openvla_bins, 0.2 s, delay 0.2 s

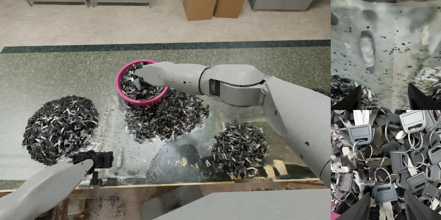R -125 -132 951, -15 22 96, 84 -48 25, 41. L -280 232 775, 5 22 97, -100 2 4, 57. Base. Head -20 63. Camera 897, 0 -46 -89

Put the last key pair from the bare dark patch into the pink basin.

127 127 127 128 128 128 119 128 128 128 128 128 128 163 128 128 128 128 128
